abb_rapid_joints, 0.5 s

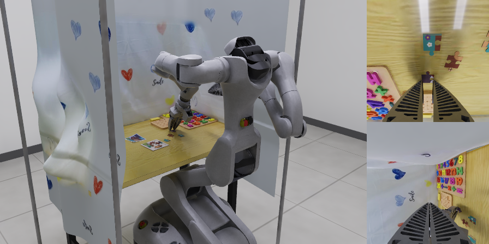R joints -129 18 10 -168 97 -19 -55, 427 -255 257, 93 -1 -37, -37 3 -93, 0. L joints -7 -7 124 -69 22 -1 -52, 608 -125 18, 50 -3 -86, 6 100 0, 23. Camera -1018 1156 810, 72 -60 -34, -64 -77 0
T_ROB_R: MoveAbsJ [-128.9,18.3,9.9,-168.4,96.6,-18.6,-54.8], vmax, fine, tool0;
T_ROB_R: g_MoveTo 0.0;
T_ROB_L: MoveAbsJ [-6.8,-6.7,124.4,-68.9,21.8,-0.9,-52.2], vmax, fine, tool0;
T_ROB_L: g_MoveTo 22.6;

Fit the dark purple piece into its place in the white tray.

T_ROB_L: MoveAbsJ [-8.9,-5.5,123.6,-71.5,21.0,-0.8,-53.2], vmax, fine, tool0;
T_ROB_L: g_MoveTo 19.2;
